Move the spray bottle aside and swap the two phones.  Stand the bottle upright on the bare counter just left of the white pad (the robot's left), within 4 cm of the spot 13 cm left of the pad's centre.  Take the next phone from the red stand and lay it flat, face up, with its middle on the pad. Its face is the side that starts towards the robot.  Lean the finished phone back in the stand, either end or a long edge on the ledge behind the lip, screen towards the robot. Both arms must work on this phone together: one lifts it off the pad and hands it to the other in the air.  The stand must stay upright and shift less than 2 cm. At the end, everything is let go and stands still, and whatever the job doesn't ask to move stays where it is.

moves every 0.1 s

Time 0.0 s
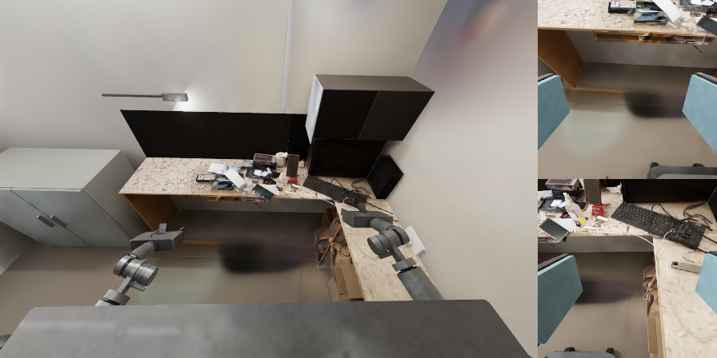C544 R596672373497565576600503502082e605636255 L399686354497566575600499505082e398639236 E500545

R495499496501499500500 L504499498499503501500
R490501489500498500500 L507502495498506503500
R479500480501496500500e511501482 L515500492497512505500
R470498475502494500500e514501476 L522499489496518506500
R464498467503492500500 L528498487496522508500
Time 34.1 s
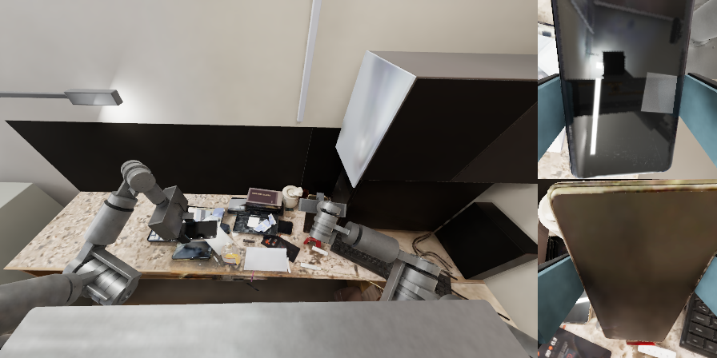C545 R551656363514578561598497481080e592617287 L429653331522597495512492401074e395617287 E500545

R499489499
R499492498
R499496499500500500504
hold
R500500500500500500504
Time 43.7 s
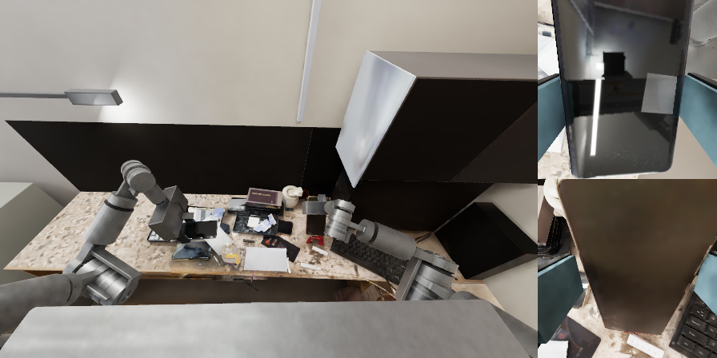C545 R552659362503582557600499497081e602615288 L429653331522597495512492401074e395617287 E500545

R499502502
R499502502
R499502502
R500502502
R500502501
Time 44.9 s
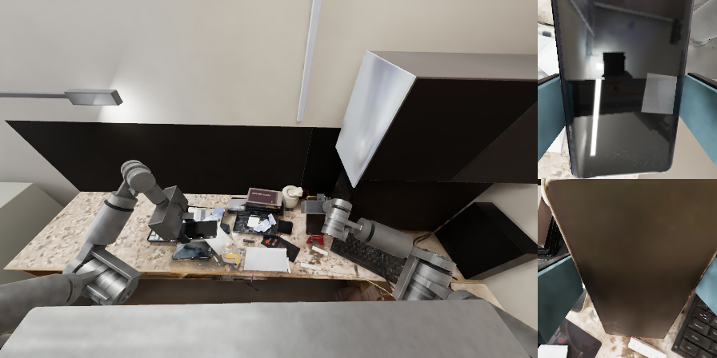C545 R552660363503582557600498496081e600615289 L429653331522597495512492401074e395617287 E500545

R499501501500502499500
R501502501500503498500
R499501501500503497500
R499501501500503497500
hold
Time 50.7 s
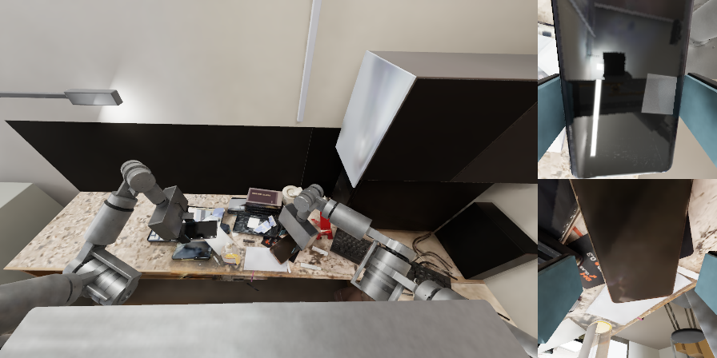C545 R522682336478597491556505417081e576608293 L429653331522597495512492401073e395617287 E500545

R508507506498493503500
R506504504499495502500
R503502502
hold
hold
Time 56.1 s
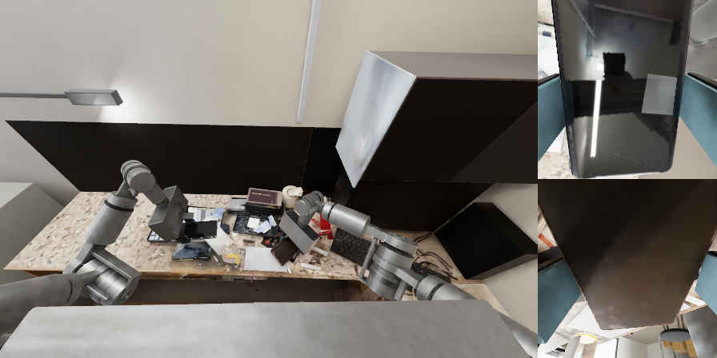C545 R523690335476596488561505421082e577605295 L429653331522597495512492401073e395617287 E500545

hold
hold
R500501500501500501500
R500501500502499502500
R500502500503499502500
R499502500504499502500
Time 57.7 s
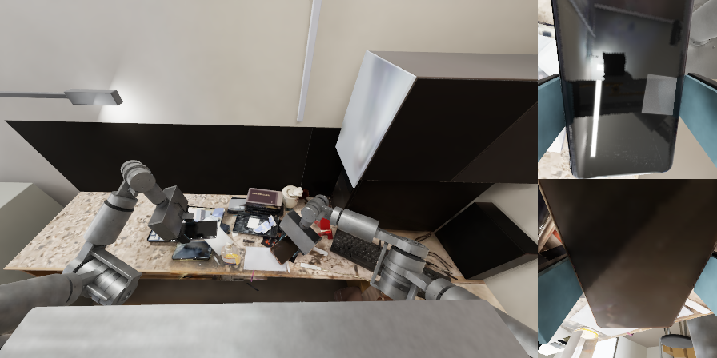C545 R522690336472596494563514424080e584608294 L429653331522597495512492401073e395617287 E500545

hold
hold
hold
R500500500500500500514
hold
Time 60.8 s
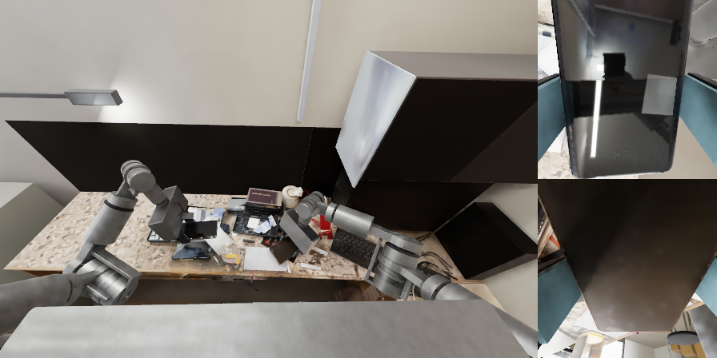C545 R522689335477597491556506417080e580606295 L429653331522597495512492401073e395617287 E500545

R483498494498512498490
R479499493499514499490
R478499492499515499490
R479499492499515499490
R478499492499515499490
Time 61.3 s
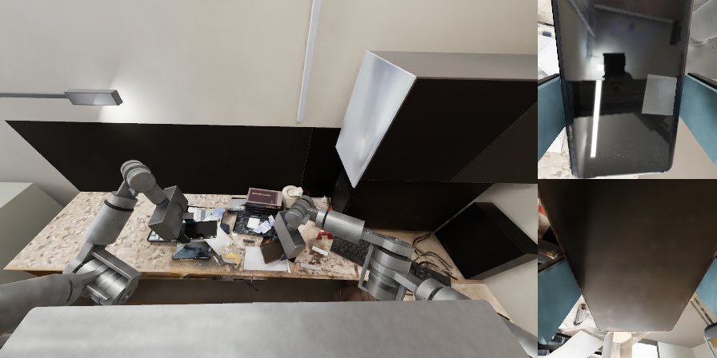C545 R512687332478597495531502405080e574606293 L429653331522597495512492401073e395617287 E500545

R479500492499514500490
R479501491499514500490e489498498
R480502491499513499490e489497499
R482502492499512499490
R483502493500510500490
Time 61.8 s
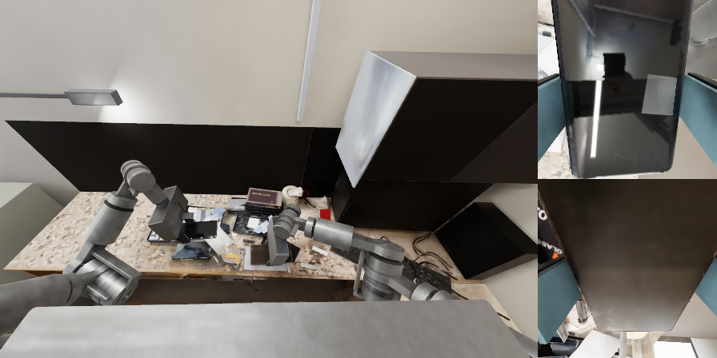C545 R502688327478598498508500400080e568606291 L429653331522597495512492401073e395617287 E500545

R486504492500509500490
R490506493500506500490
R492506495500504500490
R496506498e497496502
R498505499e499495504
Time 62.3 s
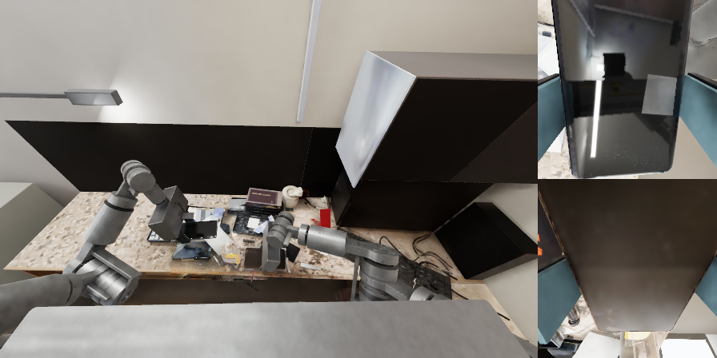C545 R496691324477597501498500400080e564606289 L429653331522597495512492401073e395617287 E500545

R501503501
R500503500
R500502500500500500514
hold
hold
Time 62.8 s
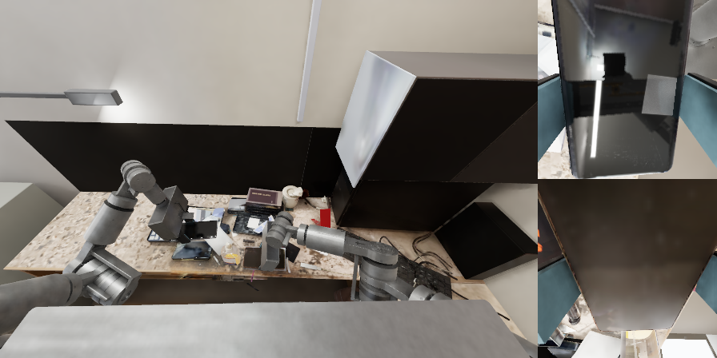C545 R495691324477597501498500400082e564606289 L429653331522597495512492401073e395617287 E500545

hold
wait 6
R500499500
R501498500
R500494500
R500492500
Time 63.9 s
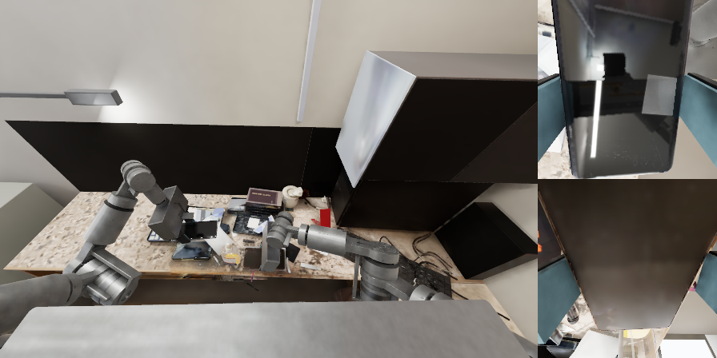C545 R496690324477597501498500400082e565605290 L429653331522597495512492401073e395617287 E500545

R504485500500497497500
R508479500501494495500e504485513
R512471502502489492500e503480516
R520467503503484488500
R525467505505480487500
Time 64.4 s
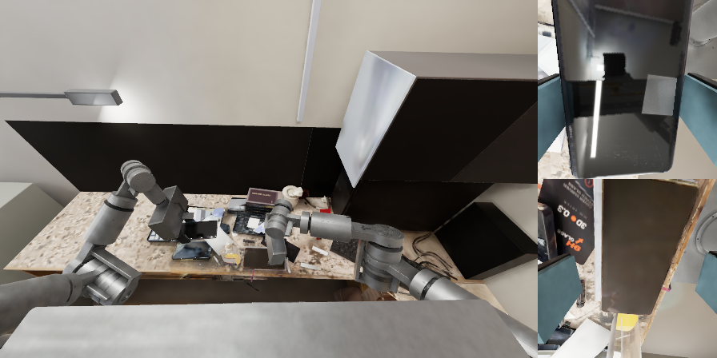C545 R504676324492600501518503402082e567598296 L429653331522597495512492401073e395617287 E500545

R531470506506478486500
R536476508508476485500
R541481511509474485500e516500506
R543484511510474485500e521507503
R542486509509474485500
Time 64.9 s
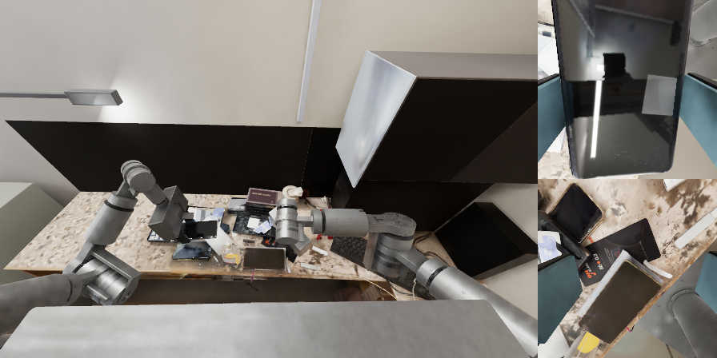C545 R521665329514597518558507419082e573594301 L429653331522597495512492401073e395617287 E500545

R544488511510473486500
R544489511511473487500e538513500
R543492513513473490500e546520495
R540496511513473493500
R542497513514472493500
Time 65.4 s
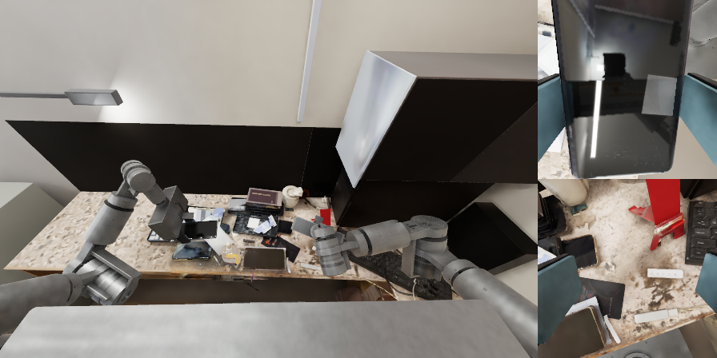C545 R545659337514584553594505466082e598598301 L429653331522597495512492401073e395617287 E500545

R541498513514472494500e569512482
R538499512513476496500e567515474
R533502508510480497500
R525501506507486497500
R518500504505491498500e528506480
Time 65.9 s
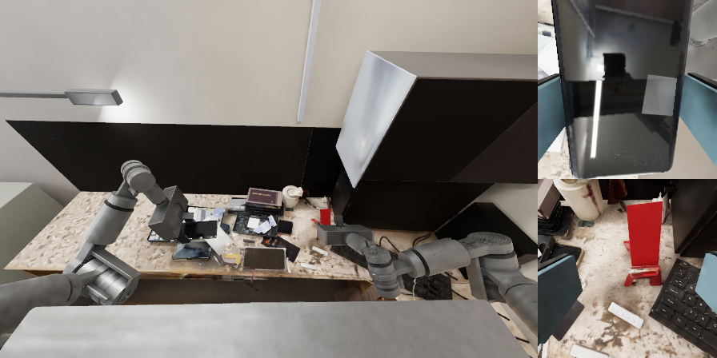C545 R561658342496571571600502505082e626601292 L429653331522597495512492401073e395617287 E500545

R508500502503496499500e514508486
R502502499
hold
hold
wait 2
R500502503
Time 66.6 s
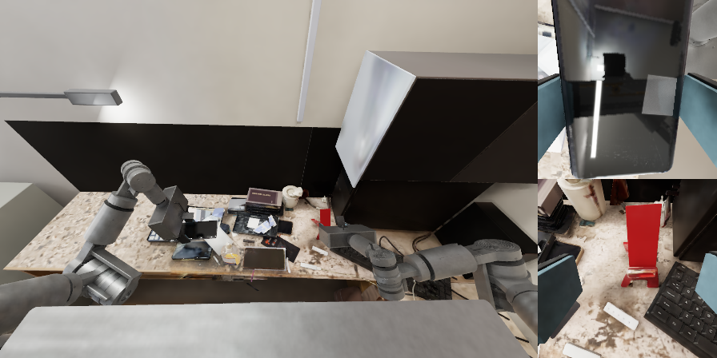C545 R563659342495570571600500507082e629602289 L429653331522597495512492401073e395617287 E500545

R501504507
R502507514
R503510520500499500500e502504496
R503512526500498500495e501505495
R504514528500499500495
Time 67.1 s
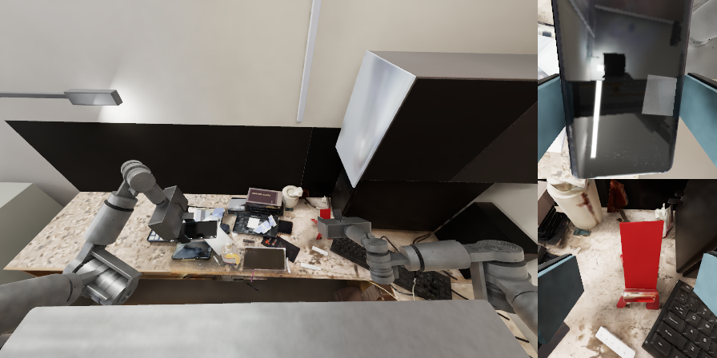C545 R564663353493570572600501509079e630602289 L429653331522597495512492401073e395617287 E500545

R505514527500500500493
R504514525500499500494
R502512521500499500494
R502511518e493507499
R500510513e493509498
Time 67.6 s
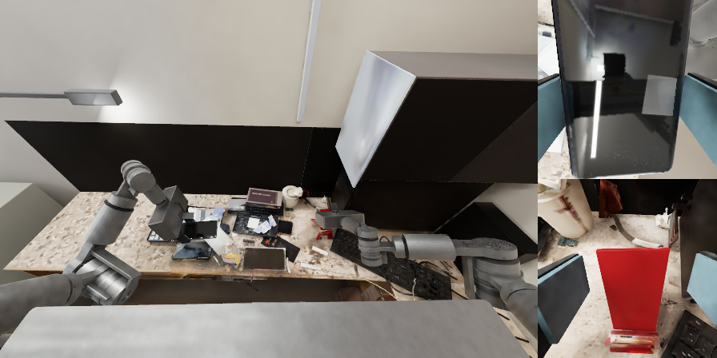C545 R565669365492569572600501509071e627603290 L429653331522597495512492401073e395617287 E500545

R499510507
R499506504
R500504503
R500502502500500499495
R500501501500500499495
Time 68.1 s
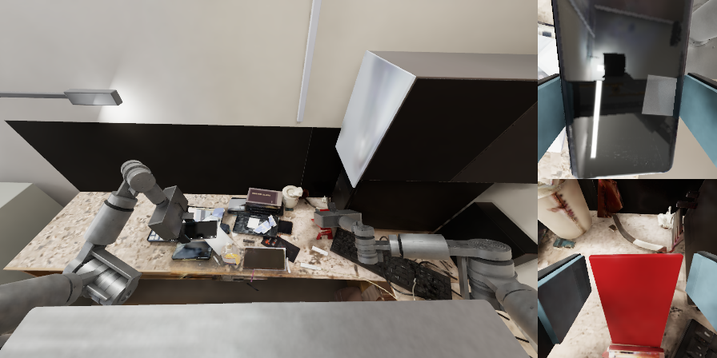C545 R564672367492570571600501509067e626604290 L429653331522597495512492401073e395617287 E500545

R499500500500500500491
R500501500500500500491
R500501500500500500491
R500500500500500500491
R500500500500500500491
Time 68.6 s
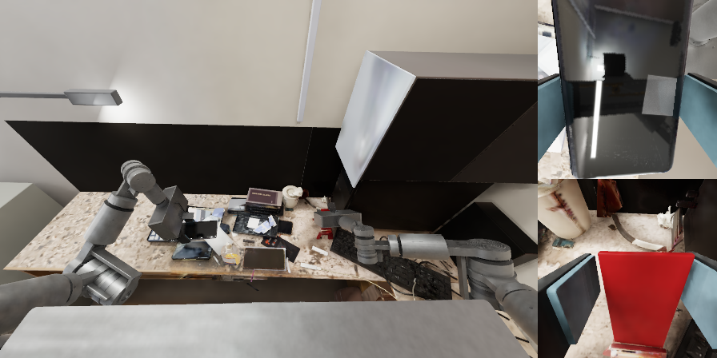C545 R565672367493570571600501509054e626604290 L429653331522597495512492401073e395617287 E500545

R500501500500500500491
R500501500500500500495
R500500500500500500495
R500500500500500500495
R500501500500500500505
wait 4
R499499500
R499498500
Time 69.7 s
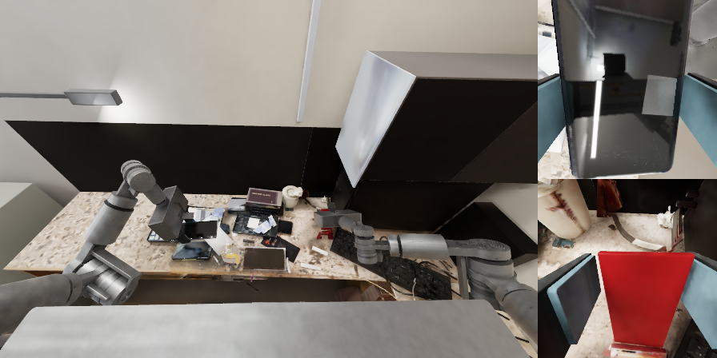C545 R564672366493570571600501509054e625604290 L429653331522597495512492401073e395617287 E500545

R498497499500501500500
R496496498
R492497495500504500500
R489497493500507500500
R484499490500508501500
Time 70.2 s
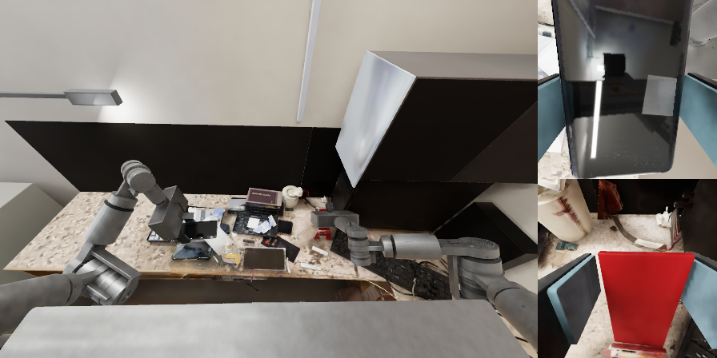C545 R561670364499570572600500501054e620605291 L429653331522597495512492401073e395617287 E500545

R482500489500510501500e472515499
R483501488500510500500e471515498
R483502488500509501500
R487503492500507501500
R490504494500505500500
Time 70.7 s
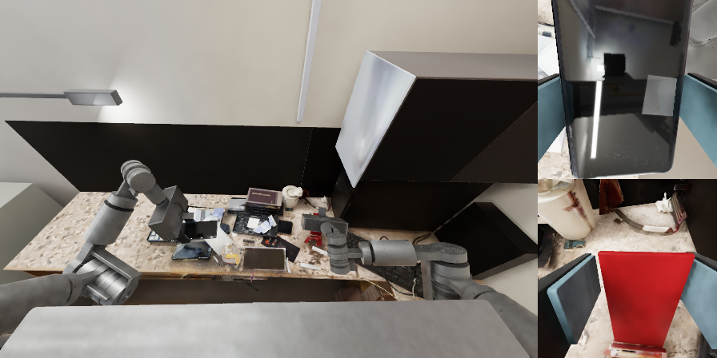C545 R554670359510570571599501485054e608611291 L429653331522597495512492401073e395617287 E500545

R495504497
R497504499
R500504500
R500503500
hold
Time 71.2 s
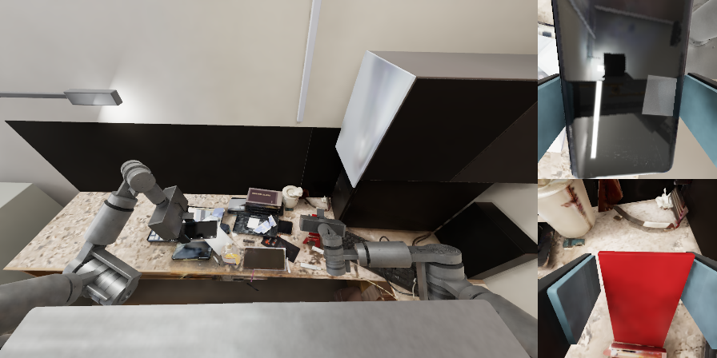C545 R553672359511570571599501484054e605612291 L429653331522597495512492401073e395617287 E500545

hold
hold
hold
R500500500500500500528
R500500500500500500528
R500501500500500500516
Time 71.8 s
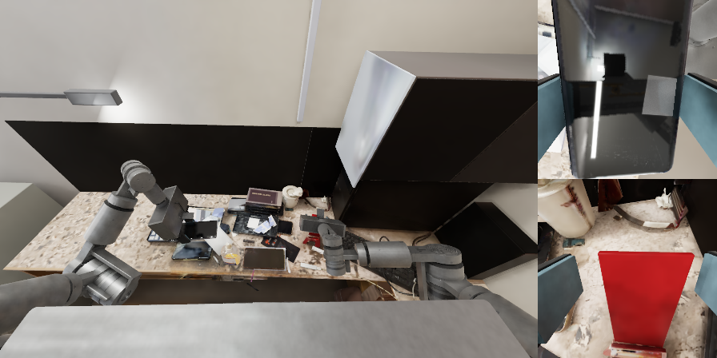C545 R553672359511570571599501483081e605612291 L429653331522597495512492401073e395617287 E500545

hold
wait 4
R500498498
R499496496
R497492492
R496487488499501500500
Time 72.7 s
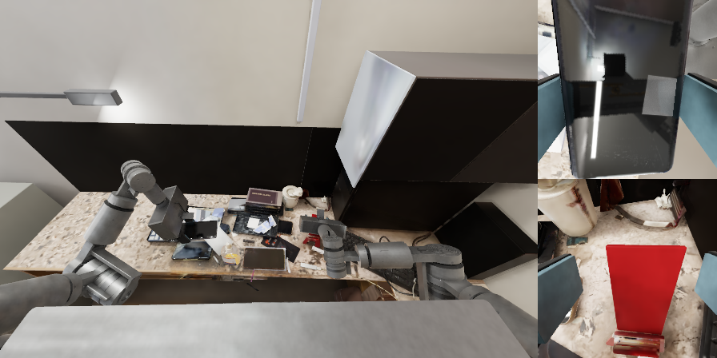C545 R553669356512570571599501483081e605611291 L429653331522597495512492401073e395617287 E500545

R491480485497502501500
R486474484495502502500
R483472486494502502500
R482473488494503502500
R485479492496502501500
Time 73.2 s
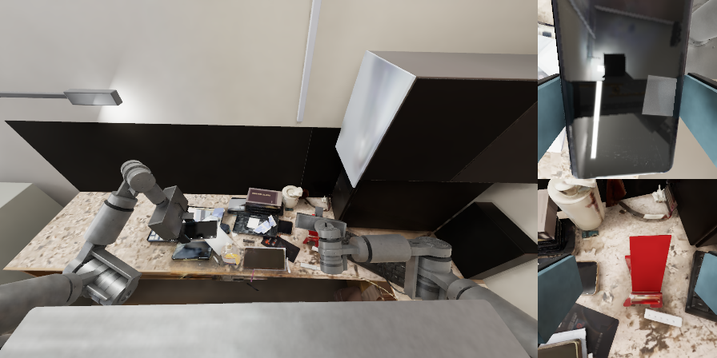C545 R547658348514576563598501478081e599609294 L429653331522597495512492401073e395617287 E500545

R489486495497501501500
R495494498e494502499
Re498505497
hold
hold
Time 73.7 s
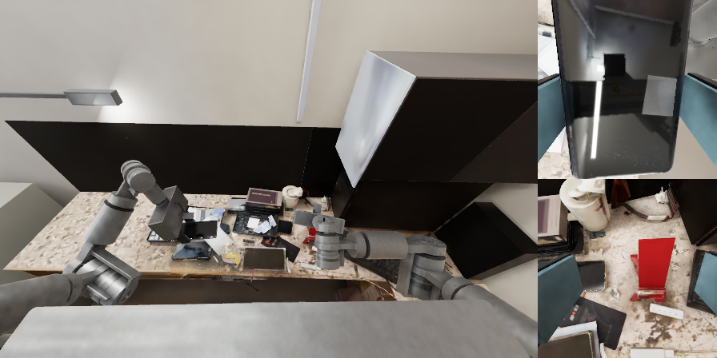C545 R544654348513578561597502477081e595608295 L429653331522597495512492401073e395618287 E500545

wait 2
R497500497498502501500 L505500497
R494499494496505503500 L511500494500499500500
R486497488492510506500 L522499488500496500500
R481496483489514508500 L531498483500495500500
R474495479486517511500 L541498479500495499500
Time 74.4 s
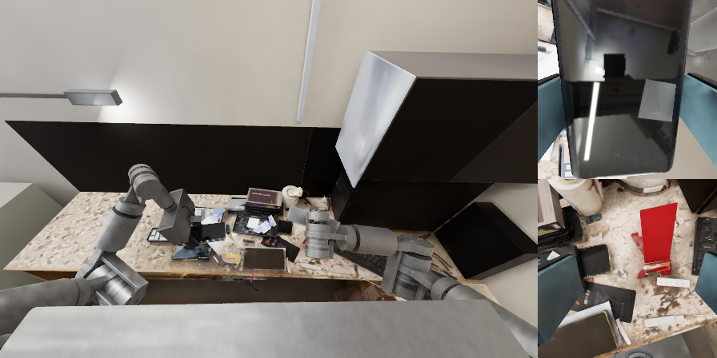C545 R538653341515587546591506460081e586608295 L439652326522597497519493402073e402620285 E500545

R471494477484520513500 L546497476500493499500
R469493476484521513500 L548497475500493499500
R470493475484521512500 L548498475500494499500e525505492
R470494475484520512500 L546501479499495499500e517502495
R469495476484520513500 L541505483500495500500
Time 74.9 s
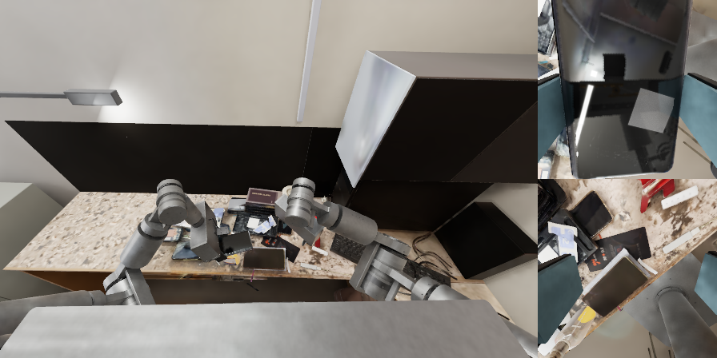C545 R523650328505599513567506426081e572605294 L463651314523597499531492405073e417623281 E500545

R470498478485519515500 L539510488500495500500
R470501480486518515500e500500501 L538513491500496499500e511499498
R474504485488515514500e507502502 L536514493500496500500e507498502
R479506490492511513500 L533516495500497501500
R486506493495508509500 L530514496500497500500
